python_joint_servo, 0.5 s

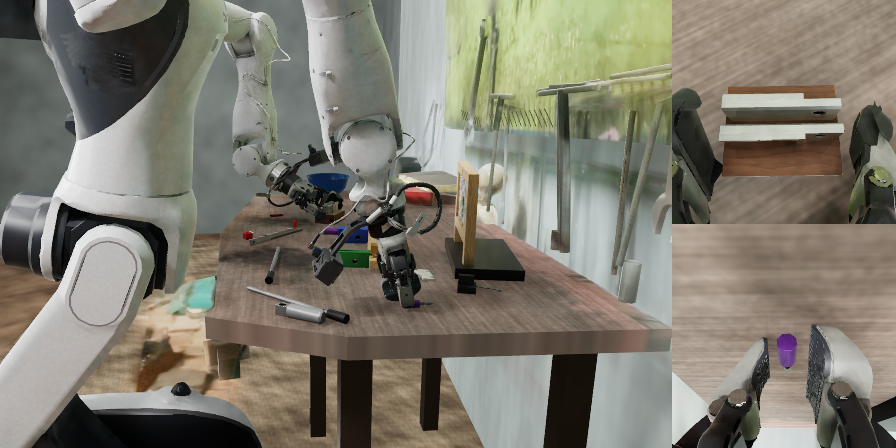R joints 28 -63 -75 -102 -114 -21 1, 408 -267 14, 26 0 -97, 0 100 0, 24. L joints 1 -34 73 -99 -2 14 54, 349 309 24, 76 -44 -48, -50 -87 0, 82. Camera 214 -1083 336, 10 97 -24, 99 -11 0
right.servo_j([0.484, -1.098, -1.303, -1.778, -1.996, -0.365, 0.023])
right.gripper.move(0.024)
left.servo_j([0.023, -0.592, 1.274, -1.725, -0.043, 0.245, 0.945])
left.gripper.move(0.082)

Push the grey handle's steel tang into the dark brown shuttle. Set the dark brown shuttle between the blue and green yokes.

right.servo_j([0.624, -0.971, -1.312, -1.873, -1.844, -0.428, 0.015])
left.servo_j([-0.440, -0.518, 1.573, -1.917, 0.158, 0.226, 0.724])
left.gripper.move(0.077)
